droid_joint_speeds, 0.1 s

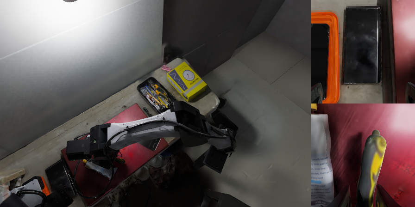R joints 39 131 116 -67 5 28, 380 -21 70, 15 2 -99, 19 -98 1, 29. L joints -14 105 81 -37 4 7, 441 188 119, 47 -19 -86, -38 -92 0, 85. Camera 152 3 759, 25 -41 -88, -86 -52 0

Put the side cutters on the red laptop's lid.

[0.01, 0.02, 0.35, -0.29, 0.00, 0.01, 0.69, 0.00, 0.00, 0.00, 0.00, 0.00, 0.00, 0.13]
